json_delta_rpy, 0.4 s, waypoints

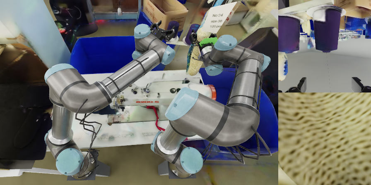R 690 -415 904, 100 0 1, 0 100 -1, 88. L 725 -218 919, 81 -58 9, 58 81 -1, 87. Camera -82 -25 1459, 52 -2 -86, -1 -100 2

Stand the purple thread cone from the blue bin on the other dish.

{"right": {"position": {"x": -1.8, "y": -0.2, "z": 0.6}, "rotation": {"roll": 0.0, "pitch": -0.1, "yaw": 0.0}}, "left": {"rotation": {"roll": 0.0, "pitch": 0.1, "yaw": -0.1}}}
